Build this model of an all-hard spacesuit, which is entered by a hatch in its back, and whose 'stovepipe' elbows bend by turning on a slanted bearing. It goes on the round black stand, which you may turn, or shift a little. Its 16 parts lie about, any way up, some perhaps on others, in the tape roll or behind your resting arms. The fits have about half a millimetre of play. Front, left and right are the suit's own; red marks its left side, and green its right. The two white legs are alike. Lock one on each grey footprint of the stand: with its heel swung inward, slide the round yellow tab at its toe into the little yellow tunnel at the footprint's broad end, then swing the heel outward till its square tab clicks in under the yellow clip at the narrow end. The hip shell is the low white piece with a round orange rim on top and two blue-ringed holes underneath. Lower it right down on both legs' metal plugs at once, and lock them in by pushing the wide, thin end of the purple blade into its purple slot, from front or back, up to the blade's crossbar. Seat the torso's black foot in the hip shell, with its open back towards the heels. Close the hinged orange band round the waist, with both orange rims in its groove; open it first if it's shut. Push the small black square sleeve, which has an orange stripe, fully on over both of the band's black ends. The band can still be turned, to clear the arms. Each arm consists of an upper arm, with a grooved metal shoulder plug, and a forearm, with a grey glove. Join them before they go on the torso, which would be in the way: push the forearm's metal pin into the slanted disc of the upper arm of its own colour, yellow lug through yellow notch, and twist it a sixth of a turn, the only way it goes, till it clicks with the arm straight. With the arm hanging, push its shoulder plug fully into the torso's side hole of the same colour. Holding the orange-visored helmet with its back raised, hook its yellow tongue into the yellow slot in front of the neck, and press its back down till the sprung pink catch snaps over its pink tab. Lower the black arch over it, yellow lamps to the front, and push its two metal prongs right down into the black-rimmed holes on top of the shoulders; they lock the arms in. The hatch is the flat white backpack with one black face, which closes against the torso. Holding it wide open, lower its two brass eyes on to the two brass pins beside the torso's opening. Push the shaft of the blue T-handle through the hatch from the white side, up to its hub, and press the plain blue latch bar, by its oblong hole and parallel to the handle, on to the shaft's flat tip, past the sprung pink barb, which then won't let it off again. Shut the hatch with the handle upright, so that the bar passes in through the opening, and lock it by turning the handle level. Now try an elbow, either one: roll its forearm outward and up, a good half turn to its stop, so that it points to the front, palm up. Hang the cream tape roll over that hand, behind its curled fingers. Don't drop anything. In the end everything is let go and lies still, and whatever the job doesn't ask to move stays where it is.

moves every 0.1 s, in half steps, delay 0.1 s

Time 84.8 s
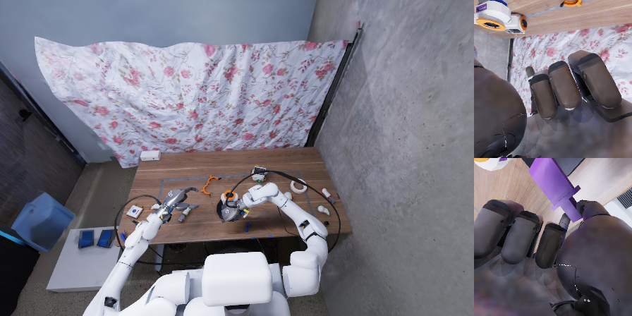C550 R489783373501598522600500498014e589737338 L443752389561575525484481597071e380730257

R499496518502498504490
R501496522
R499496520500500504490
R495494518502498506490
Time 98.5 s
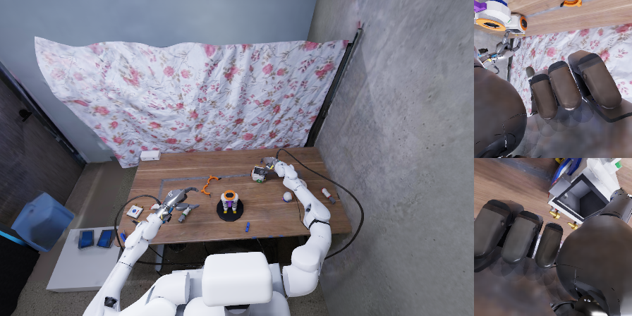C550 R545794472474596507477500403090e589722348 L443752389561575525484481597071e380730257

R496534494
R498528496
R496524500
R496520500
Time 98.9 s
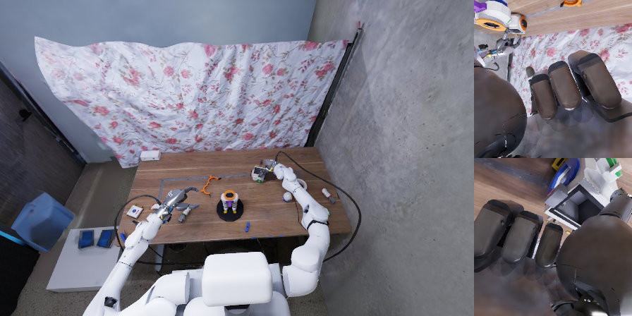C550 R545799472473596506476500403090e587723349 L443752389561575525484481597071e380730257

R498516500
R498514500
R498514500
R496508500500500500486
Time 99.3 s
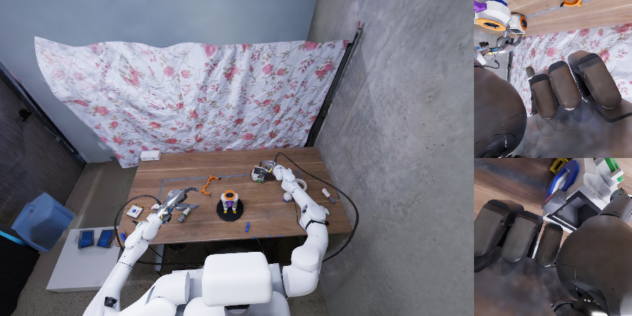C550 R544801472473596506476500403087e586724349 L443752389561575525484481597071e380730257

R496500502500500500486
R496498502500500500485
R498498502500500500491
R500500500498500500460
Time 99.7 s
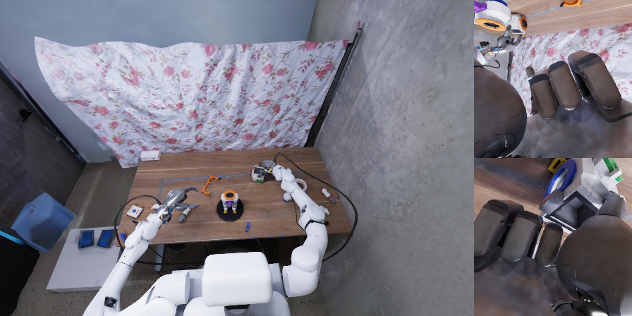C550 R543801472473596506476500403074e585724349 L443752389561575525484481597071e380730257

R500500500498500500460
R500502500500500500460
hold
hold
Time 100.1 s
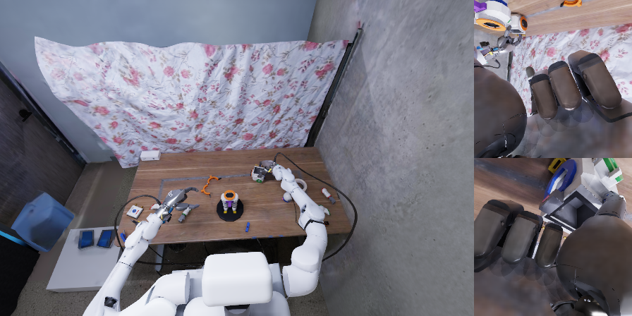C550 R543801472473596506476500403074e586724349 L443752389561575525484481597071e380730257

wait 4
R496470494502498496490
R493440489504494494490
R481416483513484487490
R474408476519478481490
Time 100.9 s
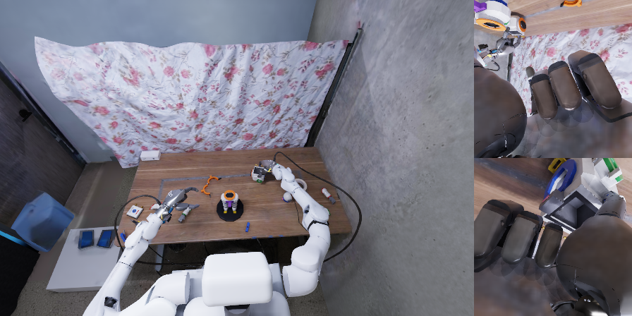C550 R542794469479597507481503402074e591722347 L443752389561575525484481597071e380730257

R464418465521476479490
R463432461522476477490
R463444459520474477490
R463446459520474477490
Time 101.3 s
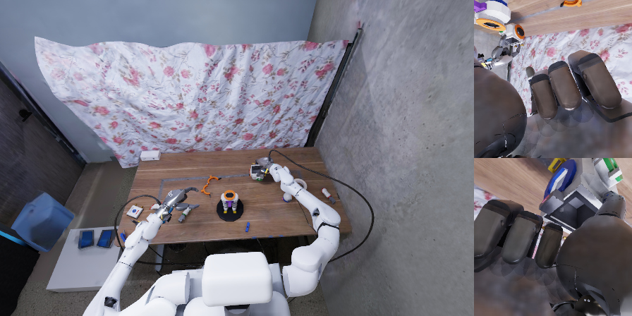C550 R536782461493598519501519402074e600718342 L443752389561575525484481597071e380730257

R465448460520476477490
R463450457522476477490
R461452457522474477490
R461452455520474477490
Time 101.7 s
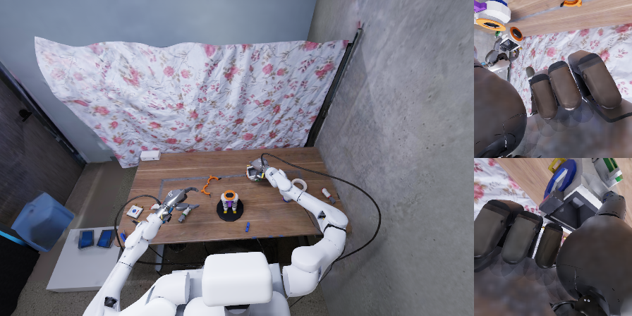C550 R528773451507594534525531408074e606715339 L443752389561575525484481597071e380730257

R461452455520474477490
R459452455520474477490
R459456453520476477490
R459456453521476479490
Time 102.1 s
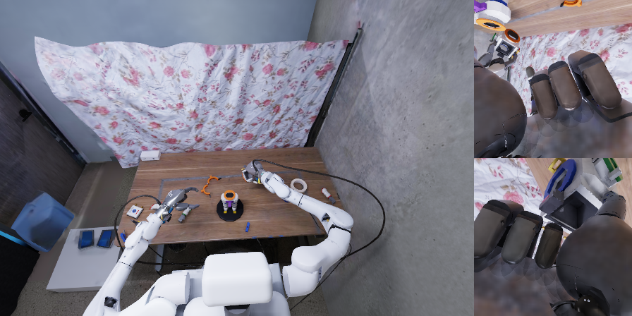C550 R522766443515587546544536418074e609712337 L443752389561575525484481597071e380730257

R459458451519474479490
R461460451520474477490
R459458453520476477490
R459460451520476477490
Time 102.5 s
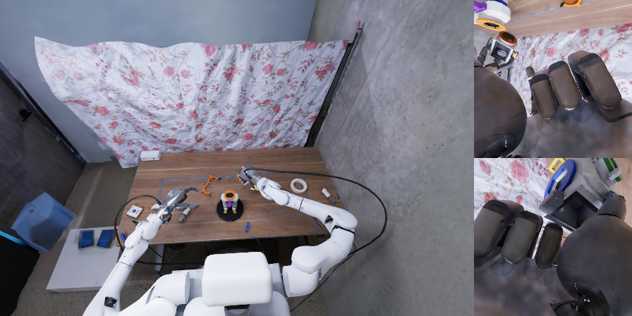C550 R513759432520576562566537434074e611709335 L443752389561575525484481597071e380730257

R459460453522474477490
R461462453520474477490
R461466453520474477490
R461464455522474477490
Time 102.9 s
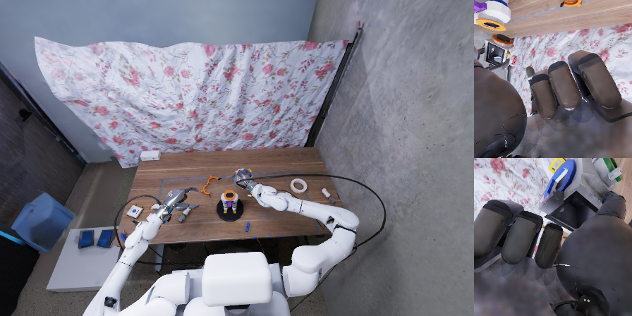C550 R506754422519563575582532453074e612707335 L443752389561575525484481597071e380730257

R463468455520476477490
R463470455520476477490
R463470457522474477490
R461472457522474477490
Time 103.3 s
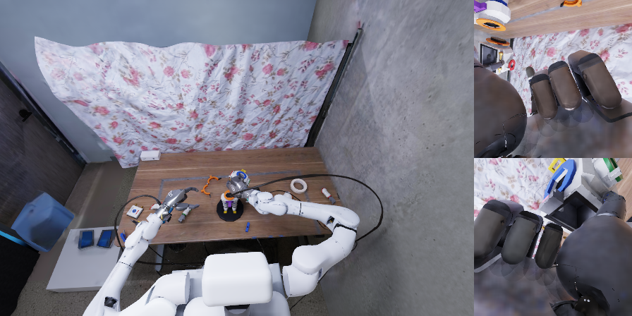C550 R500750414515550585593523470074e611706336 L443752389561575525484481597071e380730257

R463478457520474477490
R463480457520474477490
R467486462519476479490
R470492466517480483490e491508509
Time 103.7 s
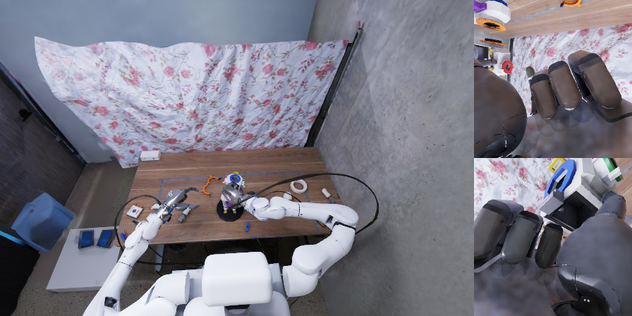C550 R494748406507536593599509489074e610705338 L443752389561575525484481597071e380730257

R476498472513484487490e491510507
R481506483507490492490
R489510491504494496490
R492510493504496498490
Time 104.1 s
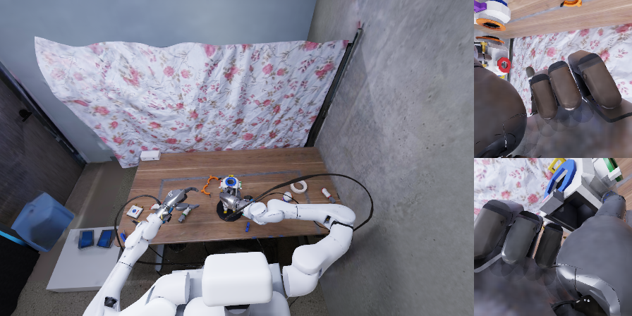C550 R490750402502531595600502497074e609706339 L443752389561575525484481597071e380730257

R494510496504496498490
R492510493
R494510494502496498490
R494510496502496496490
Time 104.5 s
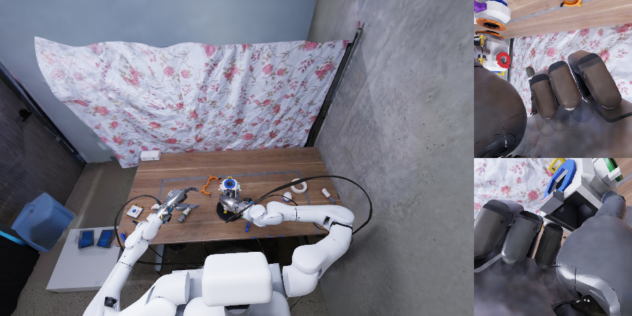C550 R490753401500529596600501500074e608708339 L443752389561575525484481597071e380730257

R496504500
R498496502
R500492504
R500492504
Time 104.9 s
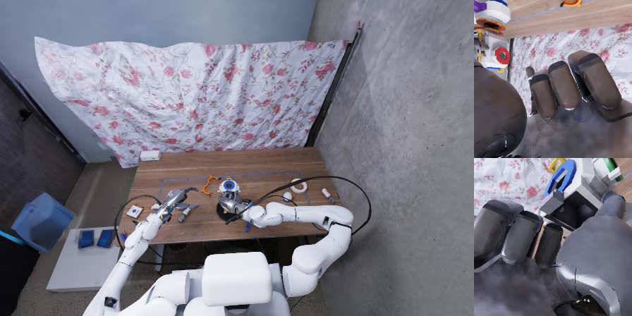C550 R489754400500529596600499501074e608708339 L443752389561575525484481597071e380730257

R500492504
R500492504
R500492504
R500494504
R500496502
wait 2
